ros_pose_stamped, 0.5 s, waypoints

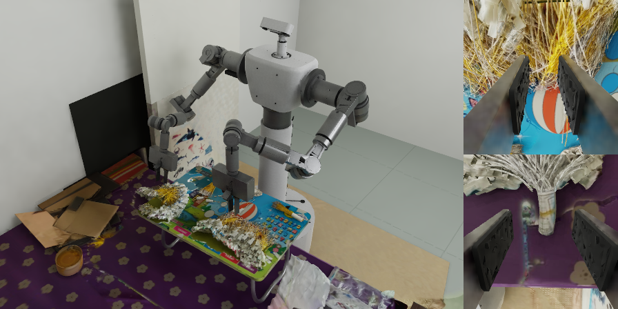R 434 -416 88, 23 2 -97, 9 -100 0, 45. L 598 249 388, 0 4 -100, 5 -100 -4, 21. Camera 1498 1049 1466, -61 -55 -56, -67 74 0
right_pose: {position: {x: 0.4344, y: -0.4156, z: 0.0877}, orientation: {x: -0.993, y: -0.042, z: -0.114, w: 0.006}}
right_gripper: {position: 0.0448}
left_pose: {position: {x: 0.5984, y: 0.2493, z: 0.3876}, orientation: {x: -1.000, y: -0.025, z: -0.002, w: 0.018}}
left_gripper: {position: 0.0209}

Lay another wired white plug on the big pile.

right_pose: {position: {x: 0.4374, y: -0.4174, z: 0.0890}, orientation: {x: -0.993, y: -0.041, z: -0.109, w: 0.005}}
right_gripper: {position: 0.0435}
left_pose: {position: {x: 0.4823, y: 0.2059, z: 0.3157}, orientation: {x: -1.000, y: -0.028, z: 0.006, w: 0.002}}
left_gripper: {position: 0.0186}
